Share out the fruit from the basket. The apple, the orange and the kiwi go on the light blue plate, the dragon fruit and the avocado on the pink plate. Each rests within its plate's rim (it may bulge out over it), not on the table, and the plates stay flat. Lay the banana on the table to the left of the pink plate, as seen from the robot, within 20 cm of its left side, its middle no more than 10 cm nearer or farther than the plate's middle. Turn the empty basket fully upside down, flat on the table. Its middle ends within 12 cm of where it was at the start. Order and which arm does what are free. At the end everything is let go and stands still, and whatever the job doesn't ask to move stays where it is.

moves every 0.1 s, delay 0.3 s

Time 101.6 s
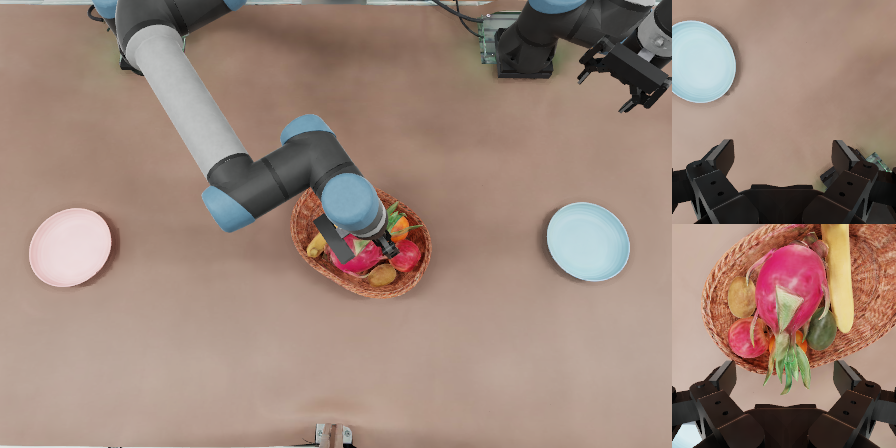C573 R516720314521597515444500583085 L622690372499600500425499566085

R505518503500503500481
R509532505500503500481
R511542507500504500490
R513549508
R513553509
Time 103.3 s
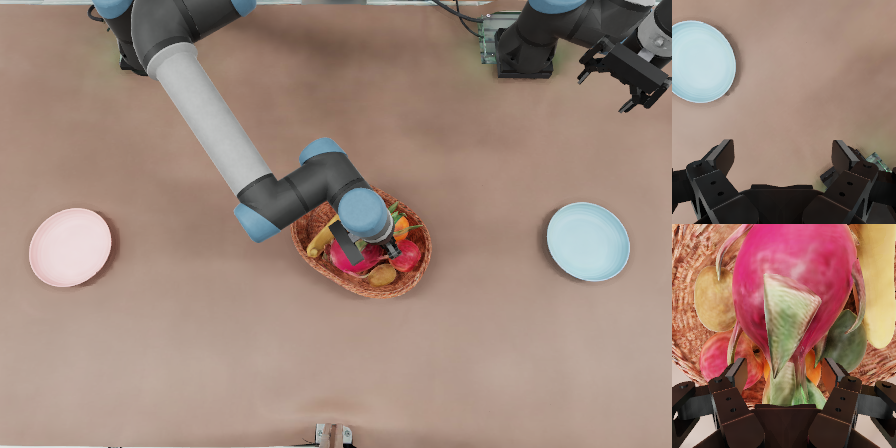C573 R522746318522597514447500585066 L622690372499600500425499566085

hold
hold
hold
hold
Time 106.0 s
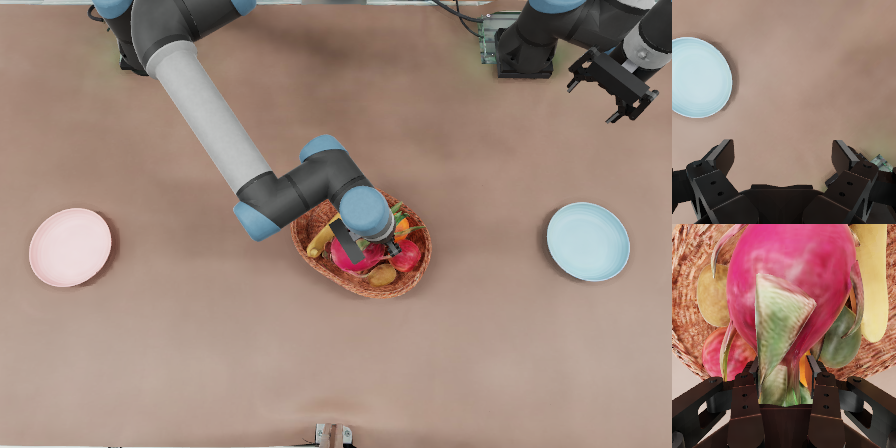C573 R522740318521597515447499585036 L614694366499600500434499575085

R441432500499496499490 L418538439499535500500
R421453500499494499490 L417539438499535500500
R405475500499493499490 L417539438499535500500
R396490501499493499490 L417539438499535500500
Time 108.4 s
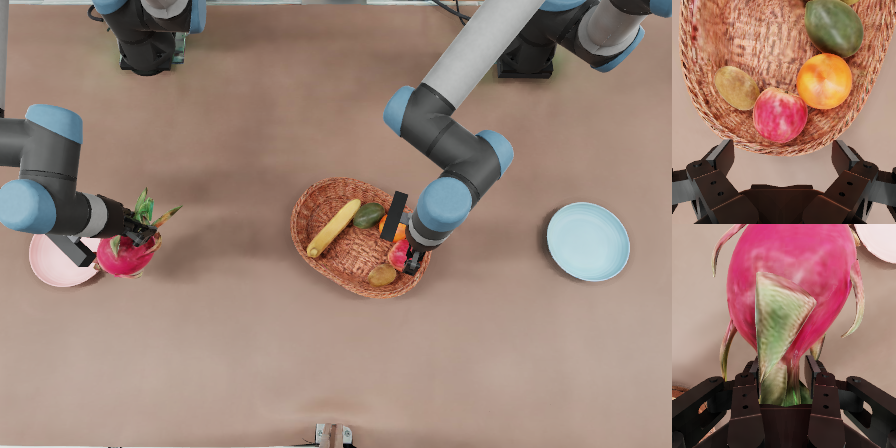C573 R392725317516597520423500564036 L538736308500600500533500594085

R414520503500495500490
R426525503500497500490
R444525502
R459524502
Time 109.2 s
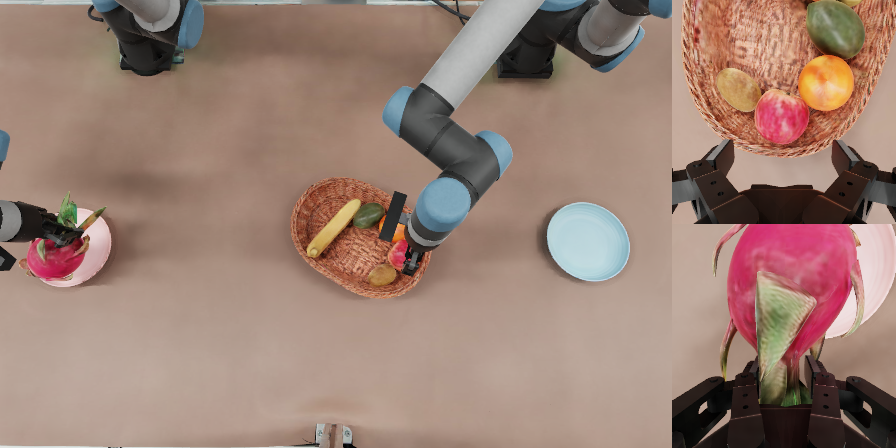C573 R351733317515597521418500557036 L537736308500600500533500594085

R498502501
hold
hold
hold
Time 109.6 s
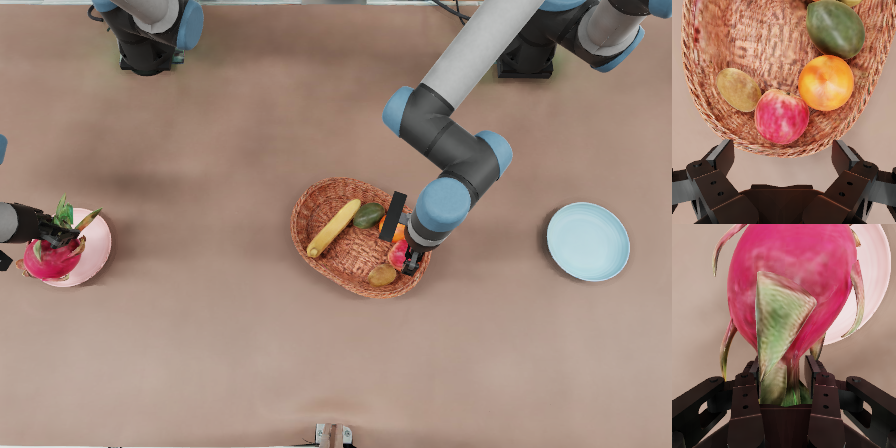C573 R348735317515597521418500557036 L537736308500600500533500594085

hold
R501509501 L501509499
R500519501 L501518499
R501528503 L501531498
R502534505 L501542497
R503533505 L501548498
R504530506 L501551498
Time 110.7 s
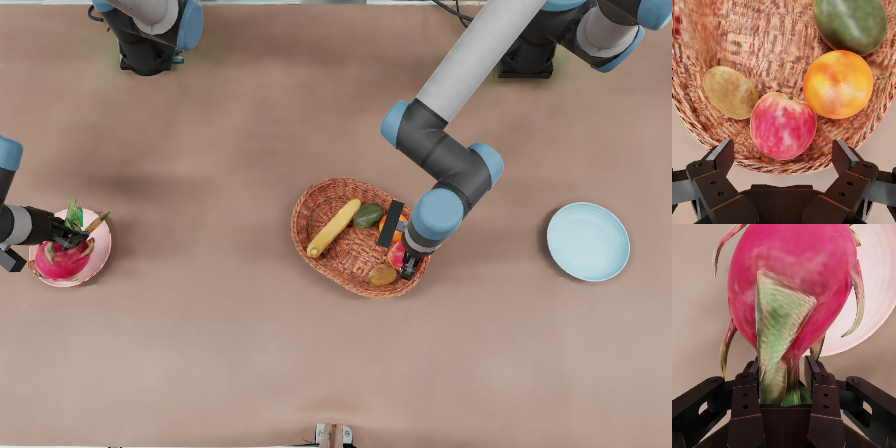C573 R348745319515597521418500557035 L537748307500600500533500594085

R502506501 L501525500
R501503500 L501522500
L501516500
L501511500
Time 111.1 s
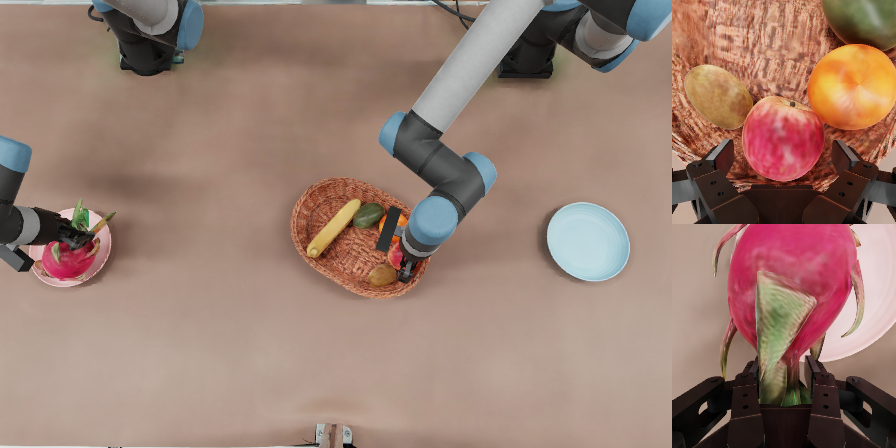C573 R349749319515597521418500557035 L537756307500600500533500594085

L501507500
L501505499
L501503499
hold
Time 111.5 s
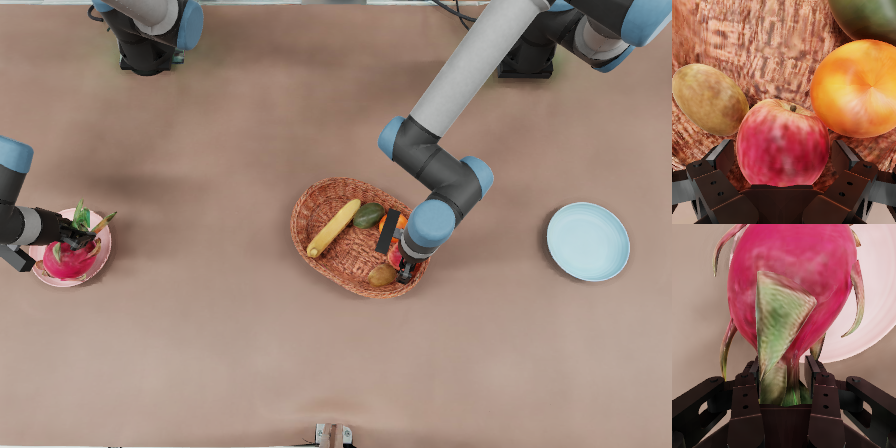C573 R349750320515597521418500557035 L537760307500600500533500594085

hold
hold
hold
hold
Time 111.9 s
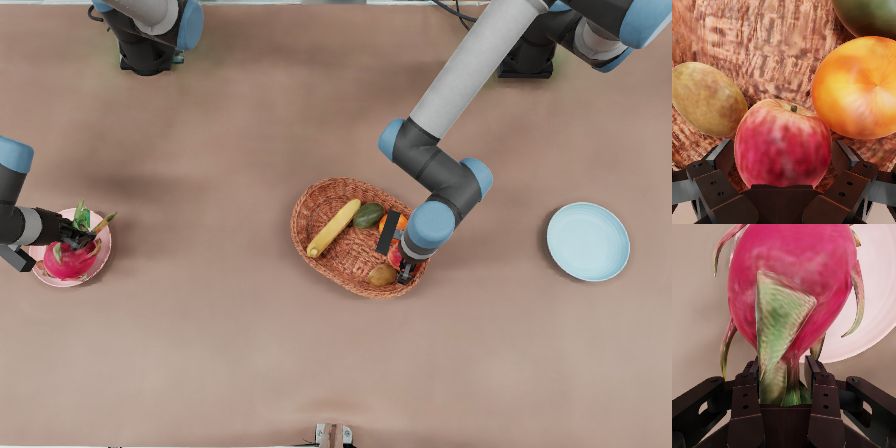C573 R349750320515597521418500557035 L538761307500600500533500594085

R500499500500500500535 L499498500500500500460
R500499500500500500535 L499498500500500500460
R500499500500500500535 L499498500500500500460
R500499500500500500535 L499498500
R500499500500500500527 L499498500500500500460
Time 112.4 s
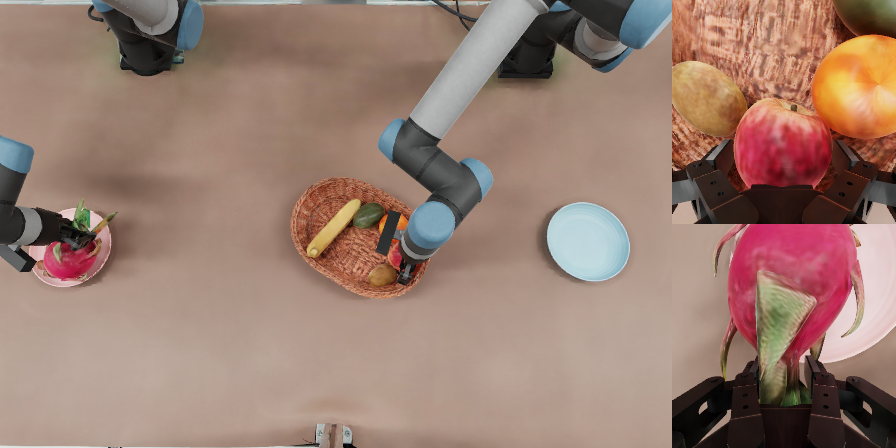C573 R349750320515597521418500557035 L538761307500600500533500594085

R500498499500500500513 L499498500500500500460
L499498500499500500460
L499498500499500500460
R498490498 L500489500
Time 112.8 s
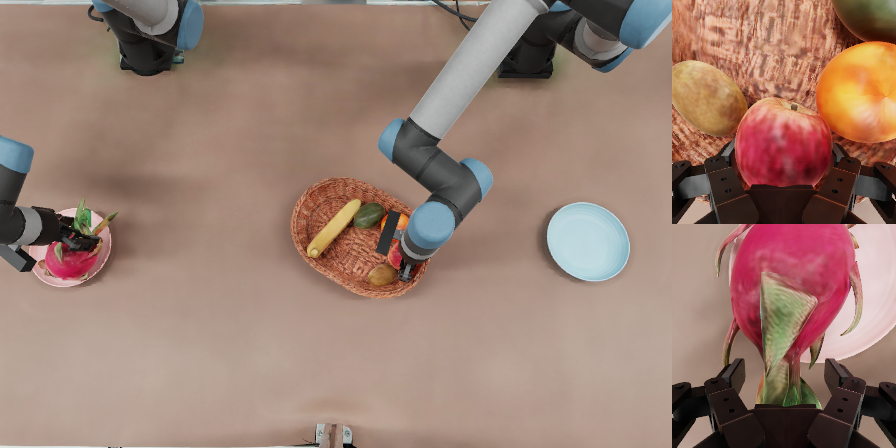C573 R349750320515596522418500557070 L538761307500600501533499594067

R497481496 L500480500
R495469493 L501467500
R494458491 L501456500
R493441487 L504438500
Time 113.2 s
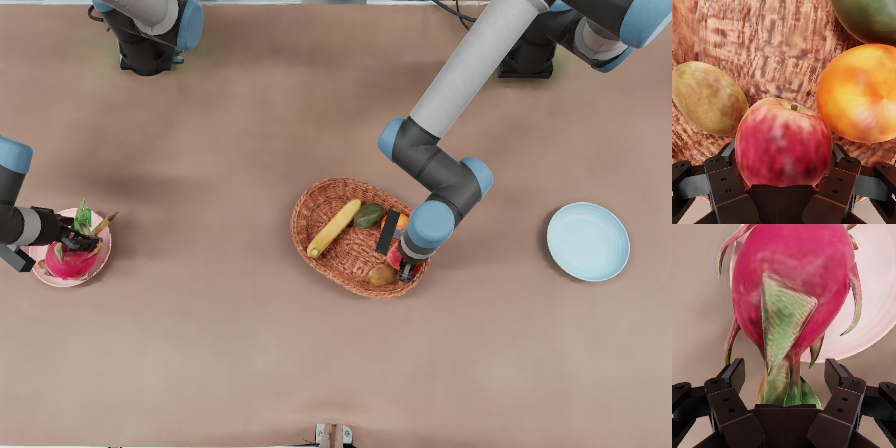C573 R349749319515596522418500557070 L537760307500600500533500594067

R493427485 L508424501
R519431488498500501500 L533434503
R544440492497501502500 L558448505
R570458498496501503500 L582469507
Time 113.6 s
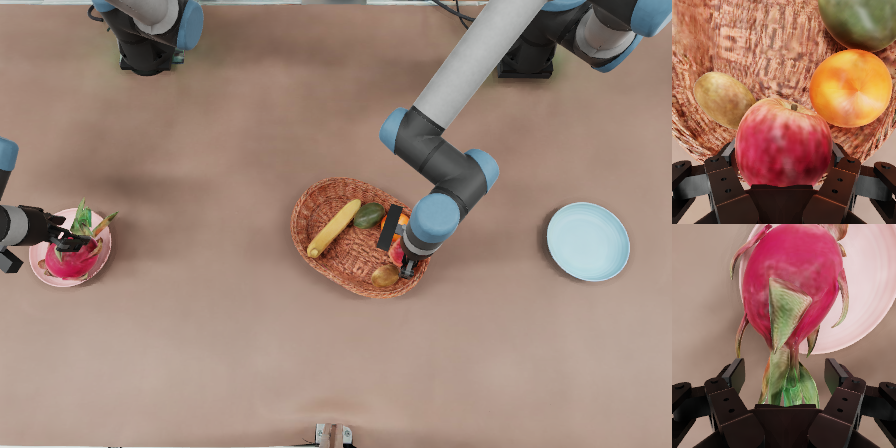C573 R348740317515596522418500557070 L538750307500600500533500594067

R589473502495502503500 L597487509
R599483505495502504500 L606499511
R605490507495502504500 L610506512
R607494509495502504500 L612509512
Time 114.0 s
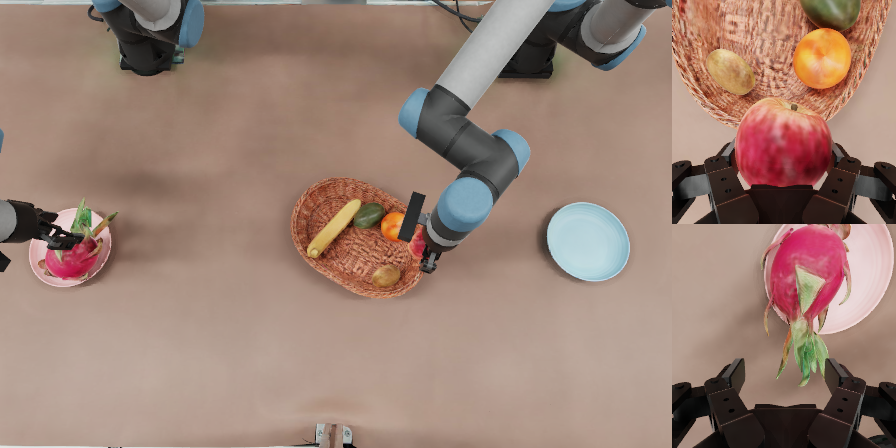C573 R356726315514597520418500558070 L549736308500600500533500594067

R608496510495502503500 L613511512
R609497510495502503500 L613511512
R609497510495502503500 L613512512
R609497510495502503500 L613512512
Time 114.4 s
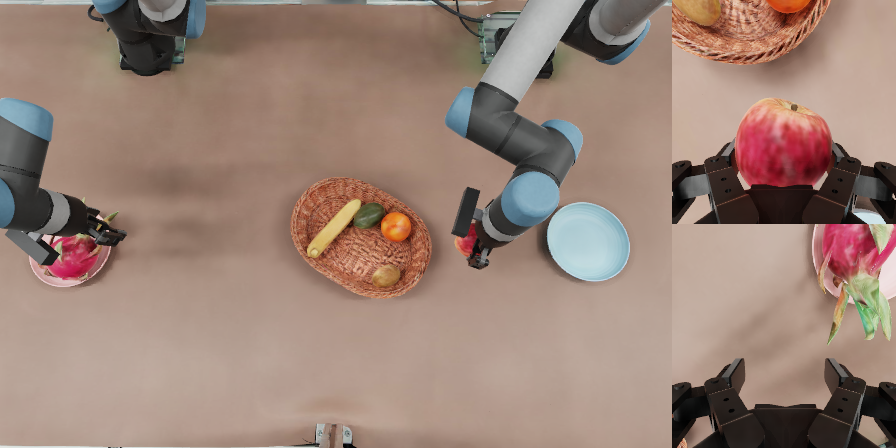C573 R384722316510598515419499559070 L578737311500600500533500594067

R609498510495502504500 L613512513
R609498509495503504500 L608514512
R609499509495503504500 L603517512
R609499509495503504500 L589522511
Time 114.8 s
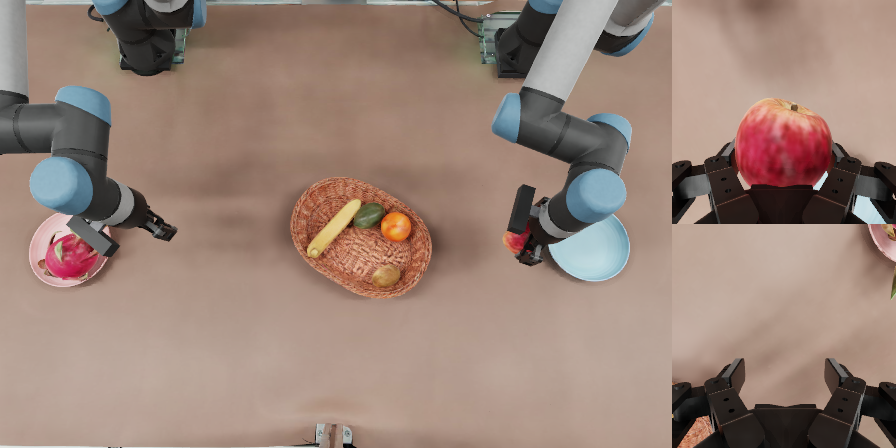C573 R411721318508599511421500561070 L605739313500600500533500594067

R609499508495502503500 L576527510
R609499508496502503500 L557527508
R609499508496502503500 L543526506
R609502508496502504500 L527520505
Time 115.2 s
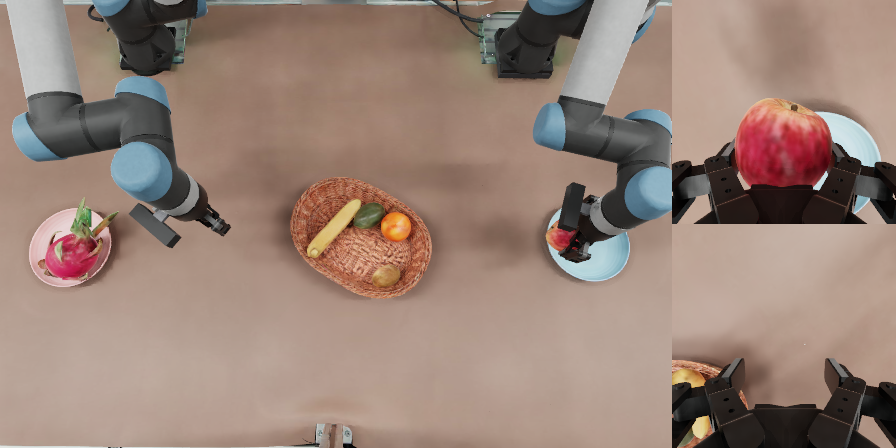C573 R434720320506600507422500562070 L626742315500600499533500594067

R609504508496502504500 L517514503
R601516508496502504500 L509510503
R594527507496502503500 L505507502
R576537506497501502500 L503505502
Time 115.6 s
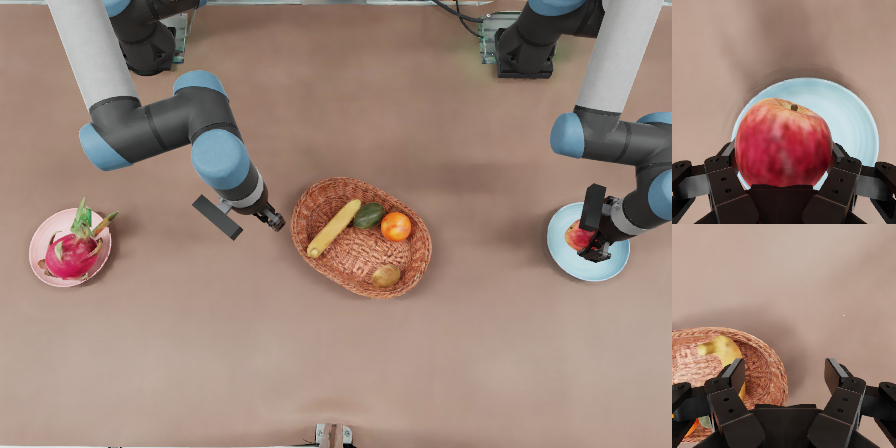C573 R460720322503600504423500564070 L637747316500600499533501594067

R561543504 L502505502
R543541503 L502504502
R530536501 L501503502
R518526501 L501502501
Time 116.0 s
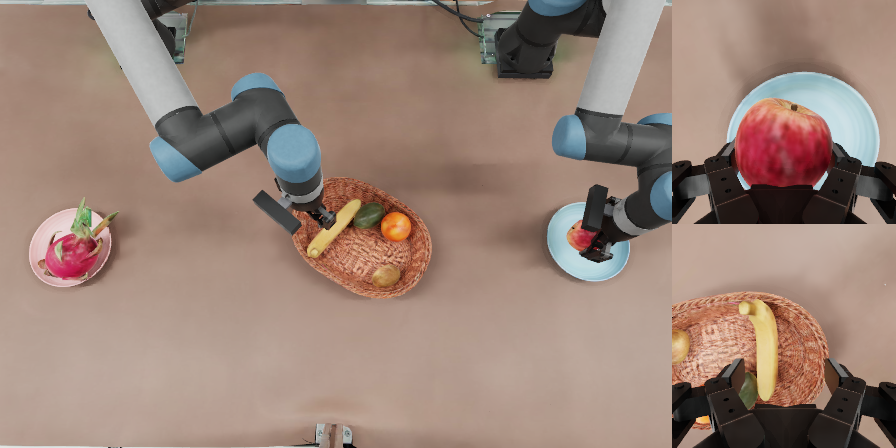C573 R483724323501600501424500565070 L639749316500600499533501594067

R510518500
R505511500
R502507499
R501505499
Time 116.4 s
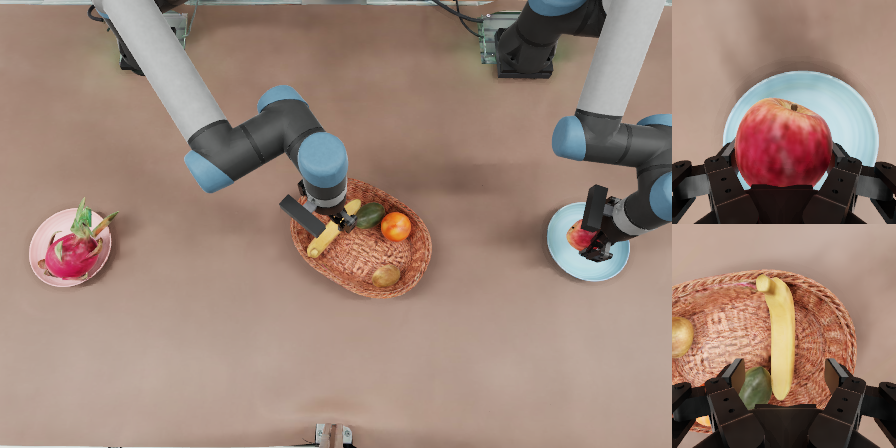C573 R491732324501600500424500565070 L639750317500600500533500594067

R500504499
R500502499
hold
hold
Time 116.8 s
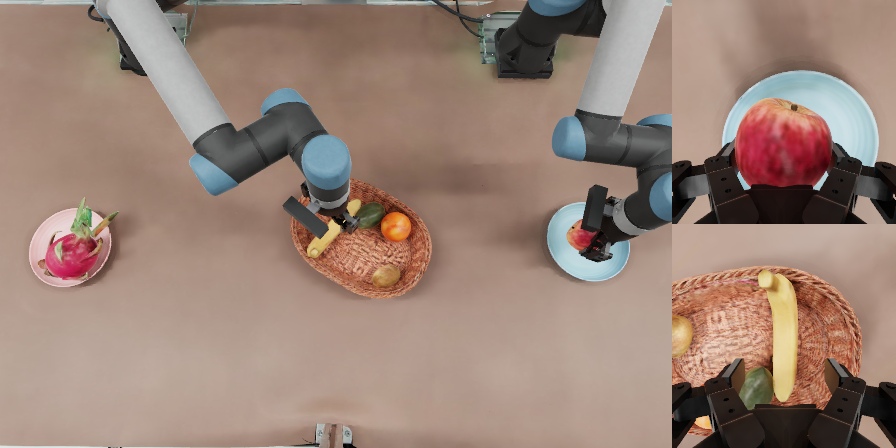C573 R492734324500600500424500565070 L639750317500600500533500594067

hold
hold
R500509501500501500490 L500509499
R500520502500502500490 L500520498
R500535502500502500490 L501529499
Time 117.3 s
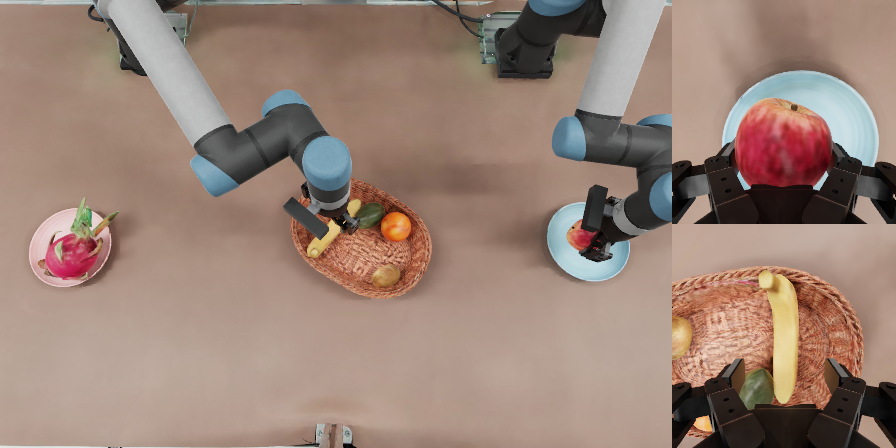C573 R492735324500600500424500565070 L639750317500600500533500594067

R500548503 L501535499
R499555503 L501535500
R499559503 L501532501
R499554503 L501528501
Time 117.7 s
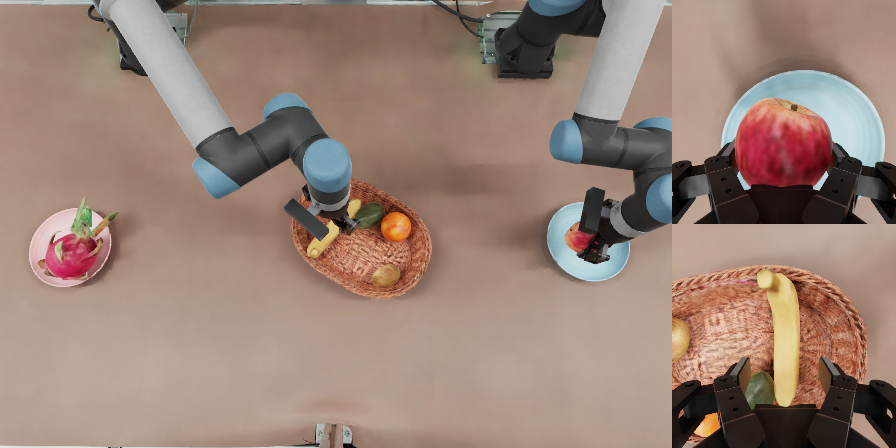C573 R493739324500600499425501566060 L639753316500600499533500594067

R499549503 L501525502
R499541503 L501519502
R499534502 L501513502
R499529502 L500508502
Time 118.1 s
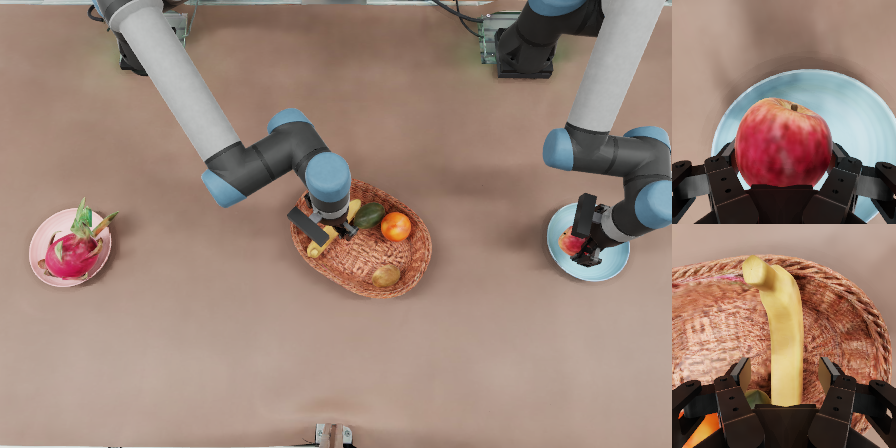C573 R493751324501600499425501566060 L639760316500600499533501594067

R499525502 L500505501
R499519502 L500504501
R499513502 L500503501
R499508502 L500502501
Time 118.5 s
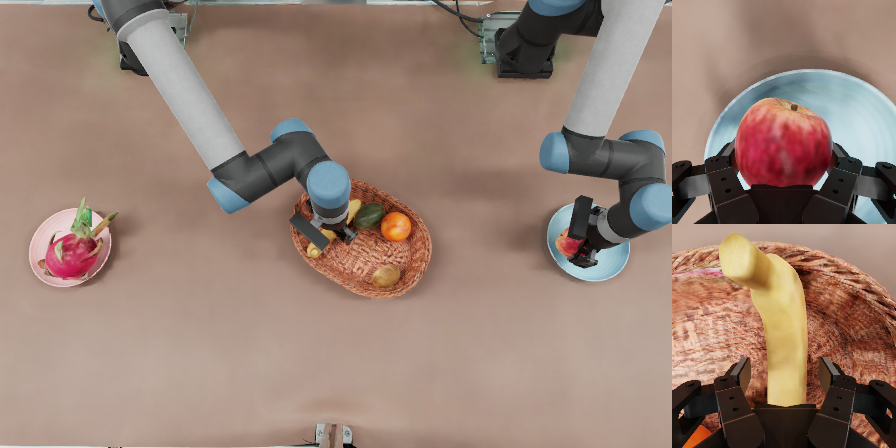C573 R493760324501600499425501566060 L639764316500600499533501594067

R499505502
R499503502
R499502502
hold
